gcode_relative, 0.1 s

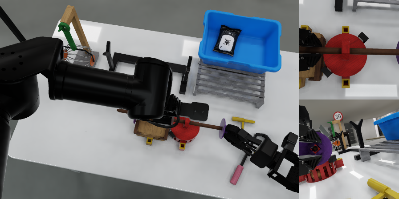R 413 -200 96, 48 87 -13, -27 0 -96, 26. L 414 0 103, 17 -17 -97, -98 0 -18, 12. Camera 142 22 896, 39 7 -92, 18 -98 0

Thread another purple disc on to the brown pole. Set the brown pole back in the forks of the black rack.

T1 G91 G1 X-0.2 Y7.9 Z-0.1 A0.0 B0.0 C0.0 S13.5
T2 G91 G1 X0.0 Y0.0 Z0.0 A0.0 B0.0 C0.0 S0.0
